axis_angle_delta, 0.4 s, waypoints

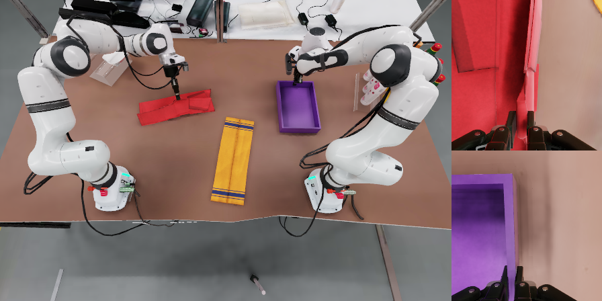R 599 -443 44, 0 0 -100, 100 0 0, 9. L 460 241 83, -61 -15 -78, -74 -23 63, 11. Camera -245 -20 1088, 36 -1 -93, 1 -100 1

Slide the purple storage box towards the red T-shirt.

right position: 3.5 2.0 2.1; rotation: 0.00 -0.01 -1.00 8.2; gripper: 0.0
left position: 0.9 -0.8 -1.8; rotation: -0.72 0.27 -0.64 2.8; gripper: 0.0
